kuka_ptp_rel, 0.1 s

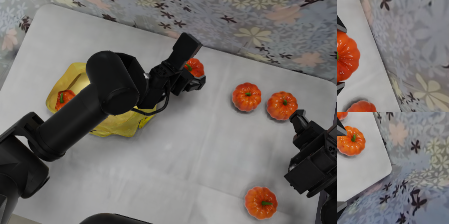R joints 10 -23 -3 -133 -75 53 -74, 400 -291 174, 64 -30 -71, -42 -91 0, 95. L joints -19 23 -32 -111 48 63 27, 481 49 112, 63 -31 -71, -44 -90 1, 76. Camera 157 16 850, 25 8 -97, 29 -96 0

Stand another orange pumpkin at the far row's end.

R: GRIP(95.8)
L: PTP_REL {A1 -3.40, A2 -0.71, A3 -4.24, A4 3.32, A5 -1.96, A6 -1.32, A7 -4.59}
L: GRIP(50.4)
